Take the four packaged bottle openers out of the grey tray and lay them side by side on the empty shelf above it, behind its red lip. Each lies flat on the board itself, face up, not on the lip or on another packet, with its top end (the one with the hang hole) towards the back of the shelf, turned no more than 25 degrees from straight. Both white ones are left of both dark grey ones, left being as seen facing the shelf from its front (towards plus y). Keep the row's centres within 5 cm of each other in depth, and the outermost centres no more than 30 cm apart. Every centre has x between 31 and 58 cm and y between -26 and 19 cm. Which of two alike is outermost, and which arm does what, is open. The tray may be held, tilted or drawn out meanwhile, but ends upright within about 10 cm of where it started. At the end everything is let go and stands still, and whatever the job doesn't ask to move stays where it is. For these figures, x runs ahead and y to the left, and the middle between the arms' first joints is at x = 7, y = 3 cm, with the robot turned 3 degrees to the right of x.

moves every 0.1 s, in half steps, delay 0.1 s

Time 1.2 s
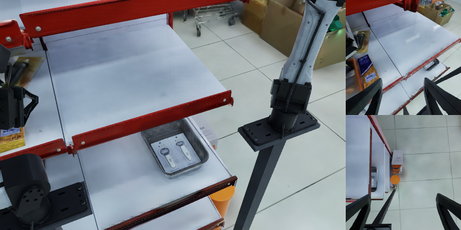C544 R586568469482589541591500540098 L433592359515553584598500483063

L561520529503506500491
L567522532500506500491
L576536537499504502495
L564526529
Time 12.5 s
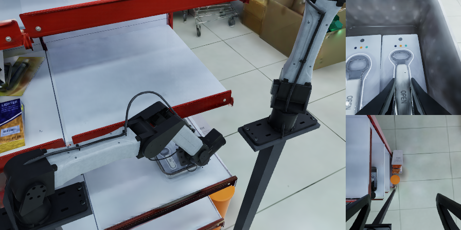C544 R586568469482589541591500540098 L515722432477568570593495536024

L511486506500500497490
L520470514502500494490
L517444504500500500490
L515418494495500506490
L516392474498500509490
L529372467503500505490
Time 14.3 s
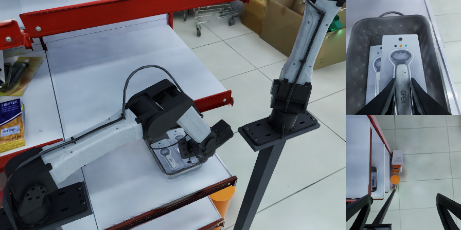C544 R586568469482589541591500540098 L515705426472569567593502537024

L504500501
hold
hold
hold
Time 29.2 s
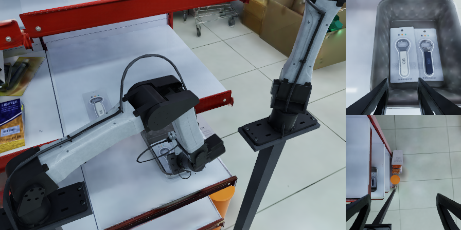C544 R586568469482589541591500540098 L506707410471574561591501542045

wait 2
L490514525504498501500
L481528549507494504500
L472538565511494506500
L473530555511494506500
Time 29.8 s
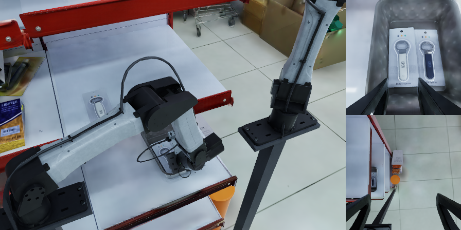C544 R586568469482589541591500540098 L504712415469573561590501544045

L480524543511498506500
L491520536511500506500
L498518534510502503500
L493518531510502503500
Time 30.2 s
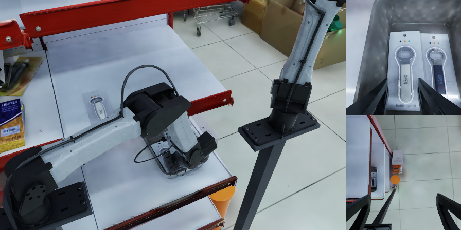C544 R586568469482589541591500540098 L501718420467572561589502545045

L490512525507500504500
L494508523507500504500
L498504522509500502500
L498504519509500502500
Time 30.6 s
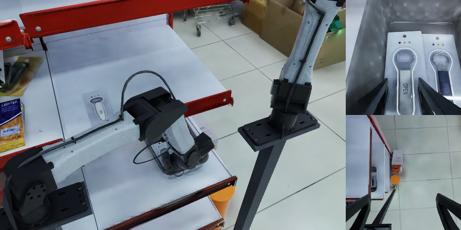C544 R586568469482589541591500540098 L500721423467571562589502546045

L496504517507500504500
L495506519507500504500
L496500517507500504500
L494500511506500502500
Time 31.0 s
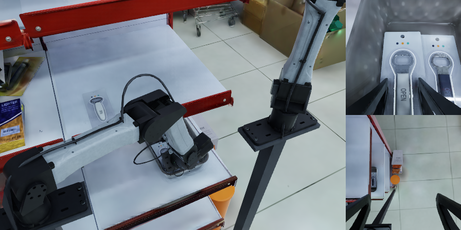C544 R586568469482589541591500540098 L500722425467570563589501546045

L493500505
L493500505
L493500502
L493500502
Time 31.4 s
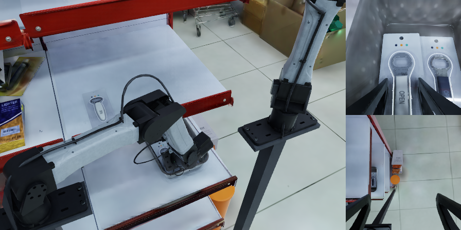C544 R586568469482589541591500540098 L500722425467570563589501545045

L493500502
L494500501
L493500499
L494500498
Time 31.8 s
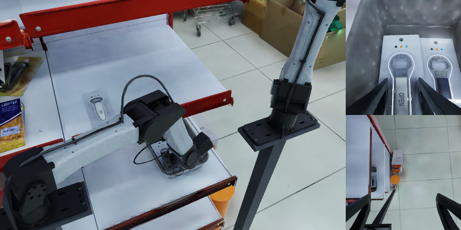C544 R586568469482589541591500540098 L500722426467569564589500545045

L497500497
hold
hold
hold
L498500499499500502463
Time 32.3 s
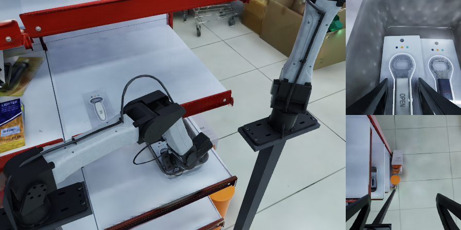C544 R586568469482589541591500540098 L499722426467569565589500546045

L498500499499500502463
L501500498499500502481
L501500498500500500488
L503500500500500500488
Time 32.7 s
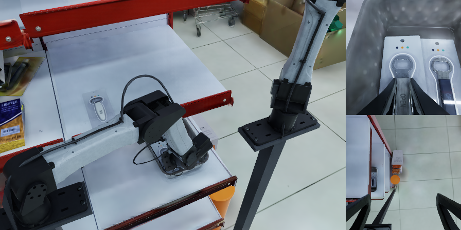C544 R586568469482589541591500540098 L499722425466568565589501546022

L503500500500500500488
L511486509503500497490
L520472516505500494490
L524446509503500497490
L527418502500500500490
L536392488
L551370485505500494490
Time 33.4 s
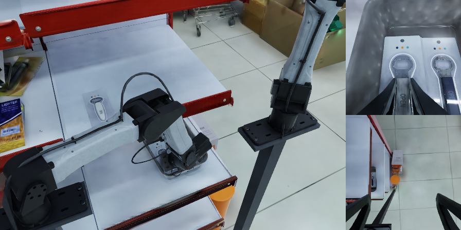C544 R586568469482589541591500540098 L496719423463569561589507546022

L556390494509500489490
L551420503510500488490
L535452514510498490490
L520468511507498495490
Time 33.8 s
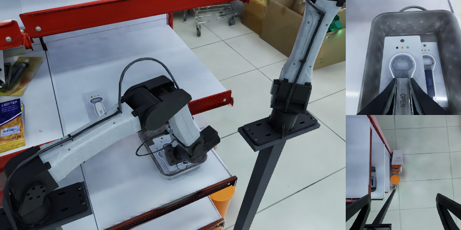C544 R586568469482589541591500540098 L502709420465570563589505545022

L518468512507498495490
L520468514508498494490
L521468515508500494490
L520470516508500494490
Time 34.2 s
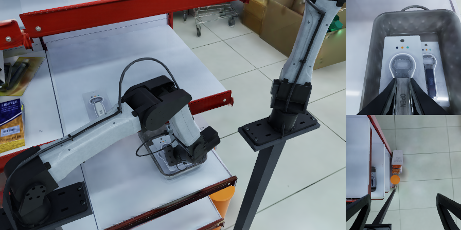C544 R586568469482589541591500540098 L502708421465569563589504546022

L517474514507500495490
L509486508
hold
L498504499
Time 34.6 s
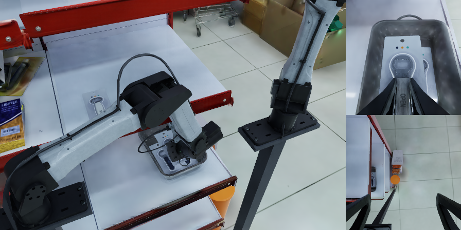C544 R586568469482589541591500540098 L504704422465568564589502546022

L498506496
L498506496
L497506497
L500506497
L500504497
L500504497
L498504499
L498504499
L494494469
L490482443
L489468421
L506460448
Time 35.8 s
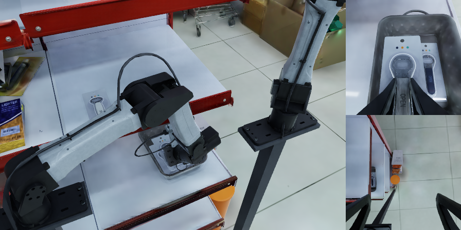C544 R586568469482589541591500540098 L500705413464569562589506545022

L517452457508500491490
L515452453508500491490
L503452433504500495490
L506464445
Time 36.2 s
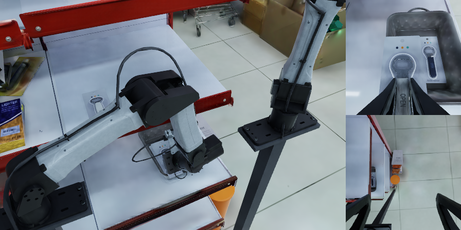C544 R586568469482589541591500540098 L501699404466569564590504543022

L513462443
L511460439503498497490
L504454426501500498490
L503462440
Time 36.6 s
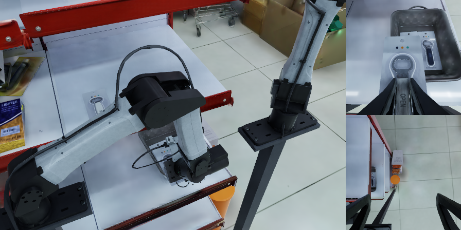C544 R586568469482589541591500540098 L503694394469569566591501541022

L504458441502500501490
L504456441502500501490
L500448430
L500454443
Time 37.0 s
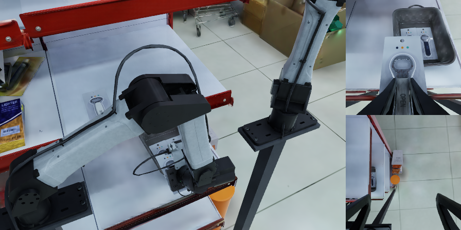C544 R586568469482589541591500540098 L506689384472569567592500539022

L505434434500502503490
L501412426499502504490
L498382426499504507490
L503362433499504504490
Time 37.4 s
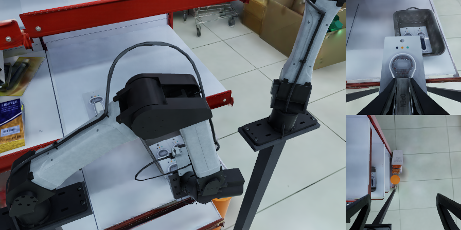C544 R586568469482589541591500540098 L511675372477568570594497534022

L491352451499500507490
L474352468498498512490
L459354484500496516490
L451354493500496518490
